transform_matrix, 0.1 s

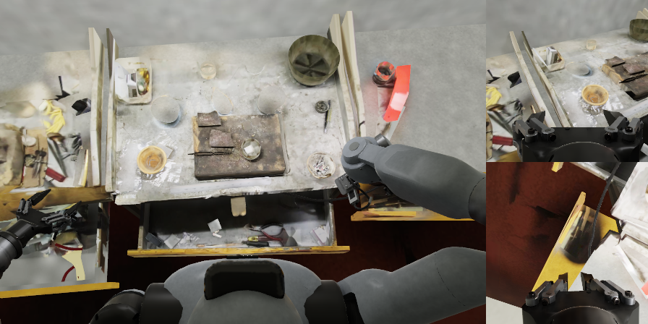R 319 -417 190, 8 -52 -85, 91 39 -16, 20. L 294 450 235, 74 -31 -60, -37 -93 2, 90. Camera 44 2 1150, 34 -1 -94, -3 -100 0
right matrix: -0.413 0.907 0.075 0.319 0.760 0.389 -0.521 -0.417 -0.502 -0.158 -0.850 0.190; gripper: 0.020
left matrix: 0.561 -0.373 0.739 0.294 -0.205 -0.927 -0.313 0.450 0.802 0.024 -0.597 0.235; gripper: 0.090

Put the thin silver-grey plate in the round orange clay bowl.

right matrix: -0.414 0.907 0.075 0.319 0.759 0.390 -0.522 -0.418 -0.503 -0.159 -0.850 0.190
left gripper: 0.087
